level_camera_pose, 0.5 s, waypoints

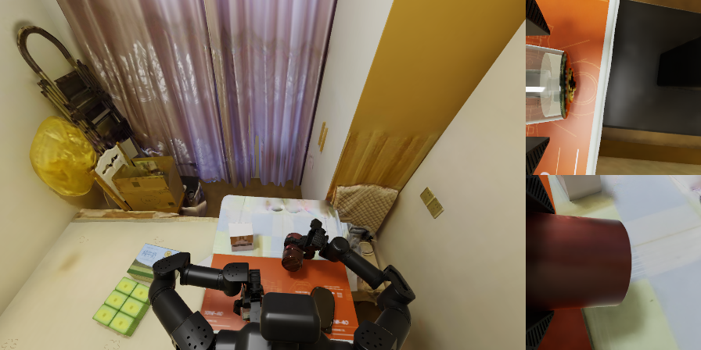R 165 1127 520, -40 90 19, 82 44 -37, 108. L -42 1151 235, -1 99 -16, -100 -2 -7, 108. Camera 1237, 0 72 70, 100 0 0
R541782380460590519582544463108 L489788309499599484400498493108

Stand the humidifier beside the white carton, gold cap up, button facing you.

R542780383454587517574548452068
